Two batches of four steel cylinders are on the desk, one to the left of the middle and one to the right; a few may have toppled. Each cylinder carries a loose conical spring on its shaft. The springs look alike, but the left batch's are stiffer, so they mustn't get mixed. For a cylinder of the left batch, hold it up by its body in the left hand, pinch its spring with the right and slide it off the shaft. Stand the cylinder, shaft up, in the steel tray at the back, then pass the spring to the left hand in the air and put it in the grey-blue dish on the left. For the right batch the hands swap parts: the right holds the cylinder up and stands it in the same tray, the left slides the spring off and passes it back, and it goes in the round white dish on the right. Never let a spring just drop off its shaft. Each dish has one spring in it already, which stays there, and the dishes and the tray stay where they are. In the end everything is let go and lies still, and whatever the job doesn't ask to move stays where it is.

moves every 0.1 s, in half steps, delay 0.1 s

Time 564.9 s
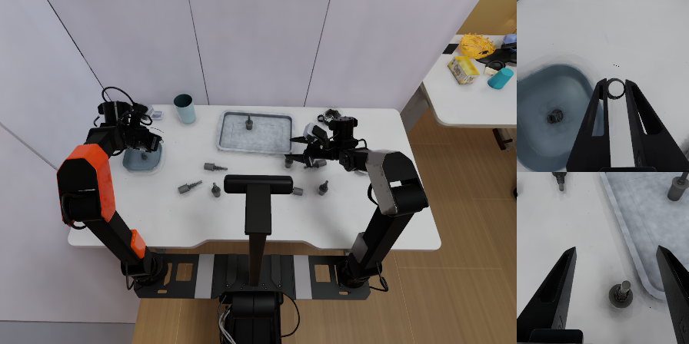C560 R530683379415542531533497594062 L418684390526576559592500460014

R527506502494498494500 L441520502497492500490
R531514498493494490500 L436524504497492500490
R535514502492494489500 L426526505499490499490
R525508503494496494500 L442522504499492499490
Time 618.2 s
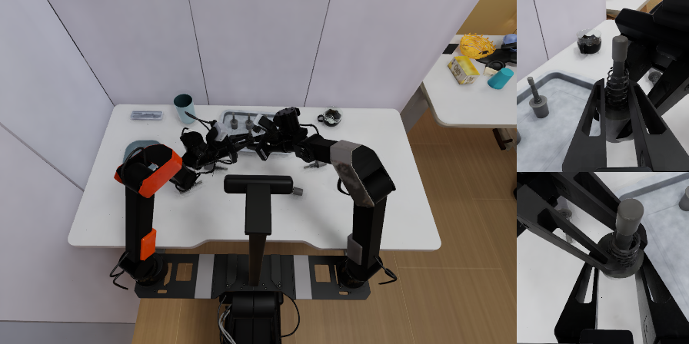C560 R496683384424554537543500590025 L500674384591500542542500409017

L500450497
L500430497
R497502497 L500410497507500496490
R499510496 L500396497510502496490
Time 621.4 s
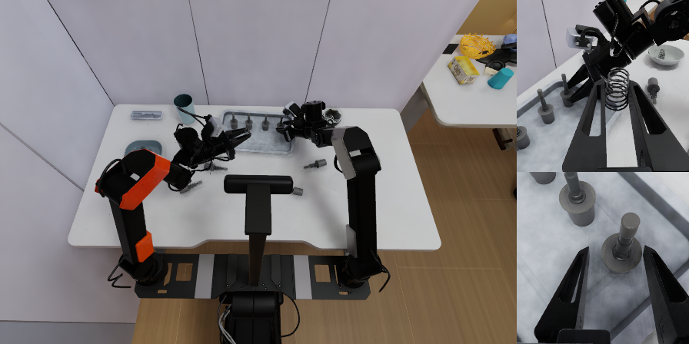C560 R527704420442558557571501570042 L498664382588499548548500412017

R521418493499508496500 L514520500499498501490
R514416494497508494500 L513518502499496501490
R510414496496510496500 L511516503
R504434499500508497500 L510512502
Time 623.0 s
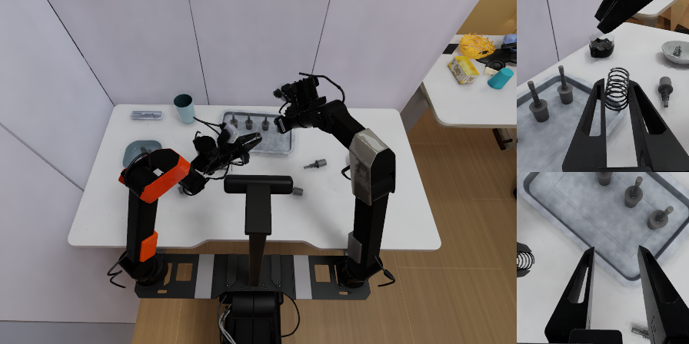C560 R519668394459574554580501560033 L507673385584500554554499416017

R482482473500504497500 L511504506501498501490
R482494479500506497500 L508502506
R478496480500504497500 L508502506500498500490
R483498486 L506500506
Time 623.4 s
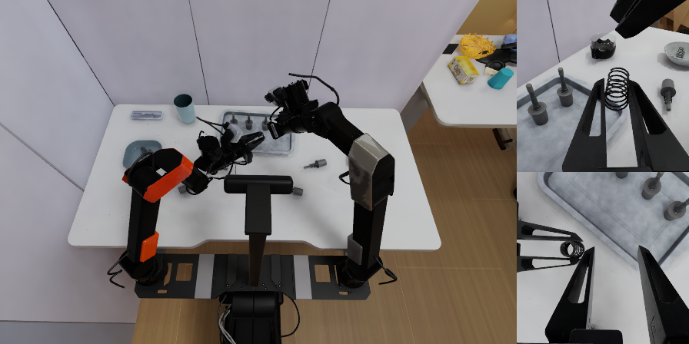C560 R514666388461575554581500559033 L509673386583500555555500417017

R487496490499504499500 L506500503
R492496494 L504500504
R494498497 L504500504500498500490
R494498497 L503500503
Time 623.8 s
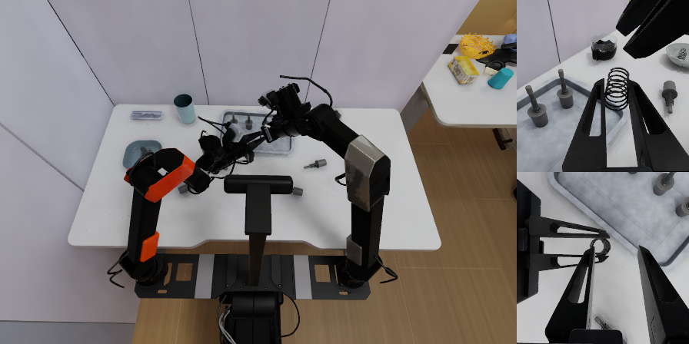C560 R511666385462576553581501558033 L510673387583500556556500417017

R494496497501504499500 L504500501
R494496497 L503498503
hold
R504496504
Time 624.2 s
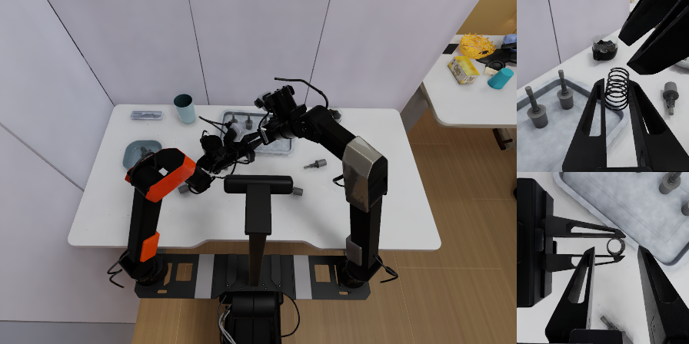C560 R509666383462576553581500558033 L510673387583500556556500417017

R507496507
R507496507
R507496507
R508496506
R507498504
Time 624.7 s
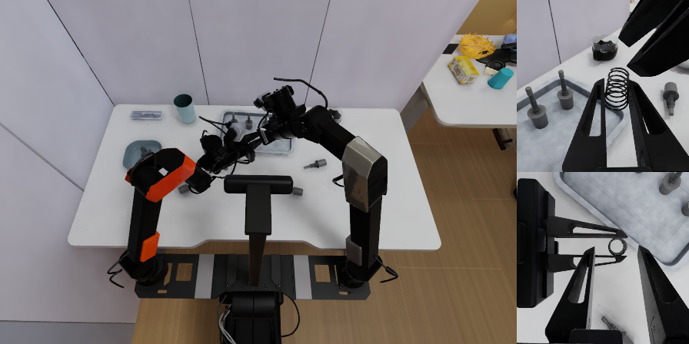C560 R509666384463576553582500558033 L510673387583500556556500417017

R504498504
R503498503
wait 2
R496514507
R490528513
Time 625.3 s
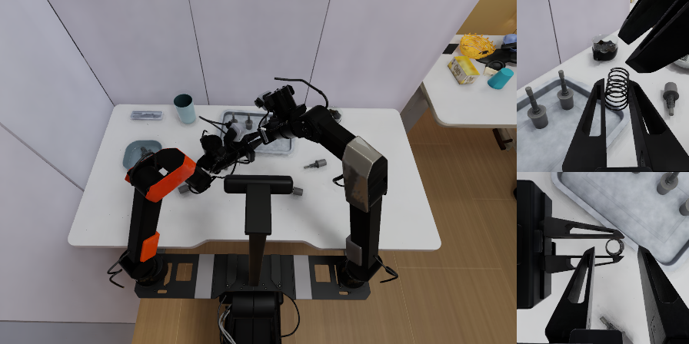C560 R509666385463575554582500557033 L510673387583500556556500417017

R491532511499502499493
R494532506497500497493
R497518503499500499478
R499506499499500501481
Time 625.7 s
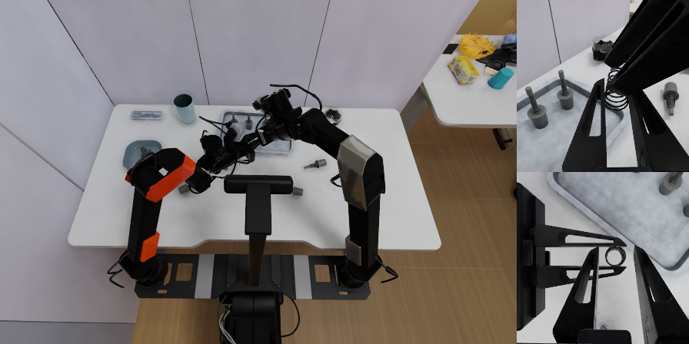C560 R508671386464576553583500556017 L510673387583500556556500417017

R500500500501500501492
R501500501500500500494
R500502500500500500494
R500500500500500500494
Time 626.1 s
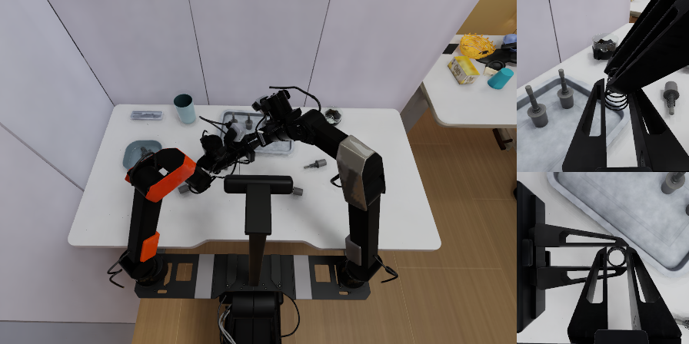C560 R508671386463576553583500556015 L510673387583501556556499417017

L500500500500500500514
L500500500500500500514
L500500500500500500510
hold
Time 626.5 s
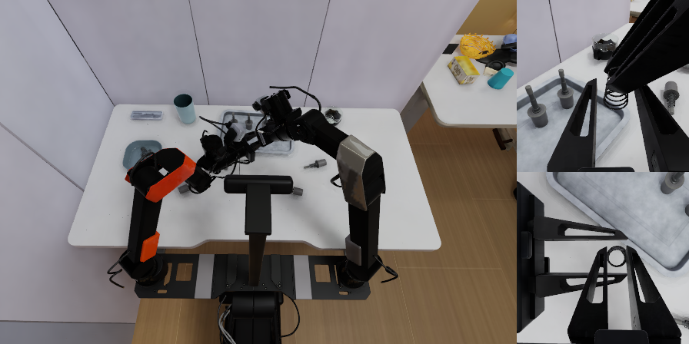C560 R508671386464576553583500556015 L510673387583501556556499417029

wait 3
R503494500 L482502487
R506486500 L462504476
R518484499 L458510477497502517500
R530484499 L458506485495504530500
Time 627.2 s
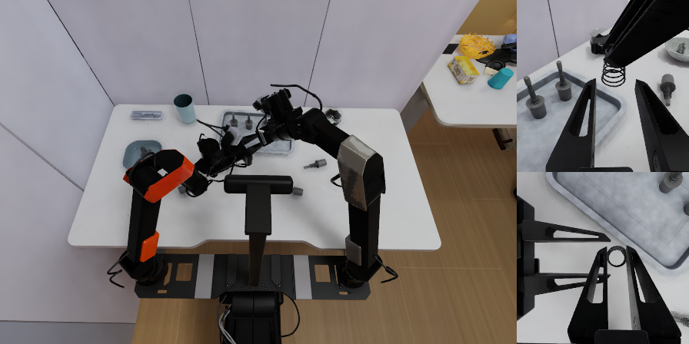C560 R509670386464576554583500556015 L506677384583506555555501417029

R550492493500504500490 L462496490497504534508
R564502491499508501490 L463488491497504534508
R572512488499508501490 L468490493497506534509
R575514488499508501490 L466494494495506535506
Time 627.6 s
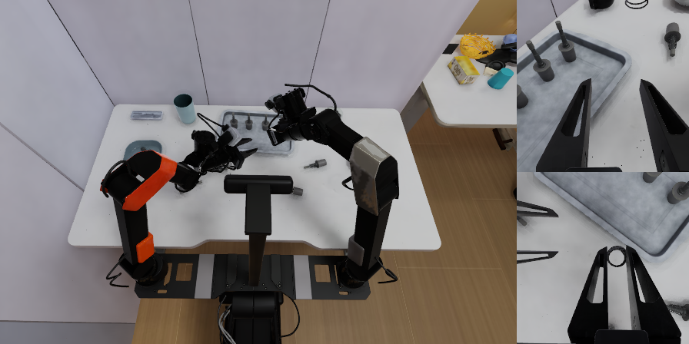C560 R520669385465576555585501553014 L500681381581531550549511414039

R577518487497510500490 L466498497495506535507
R576520490499510501490 L469502497495506535505
R575520488499510501490 L470504498494506537507
R577520487499510501490 L470510498494504540505
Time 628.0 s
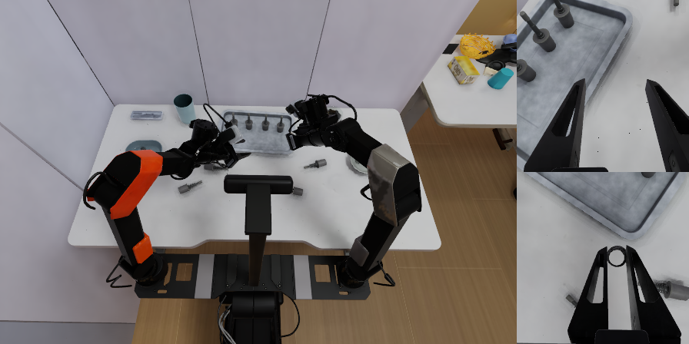C560 R535673383468577556588502548014 L494683379572554543540519410047

R545512492 L482502504497502523500
R547512493499506501490 L484506501496504521505
R558516491499506501490 L476516498494506531505
R578522488497512500490 L472520500493506538507
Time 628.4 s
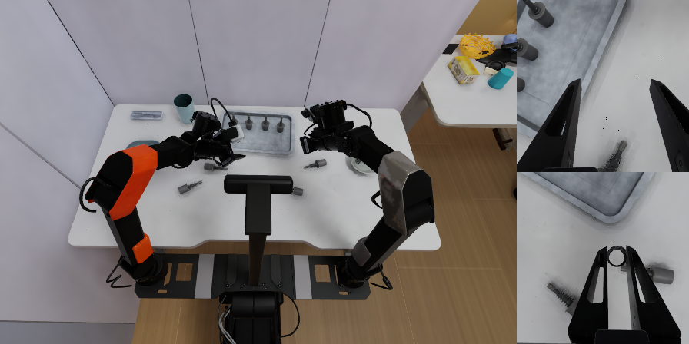C560 R545676381470577556590503544014 L490684379561569540532525409054

R575518488499512501490 L473524501491506540505
R575518488499510501490 L476526501491506540507
R576520490499510501490 L476528498491506540505
R548512492499508501490 L490520498493504524500
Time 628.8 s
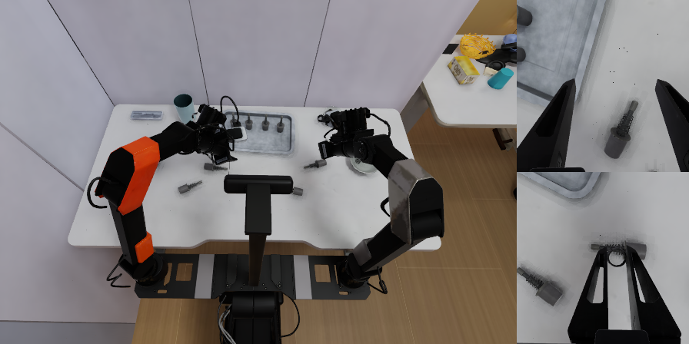C560 R560680379473577557592504538014 L483688379540585535522528407062

R547512493499508501490 L492520497493506524505
R558514491500506503490 L482524496494508534505
R576520490499512501490 L480528494491508540507
R578520488499512501490 L482530496490508541505
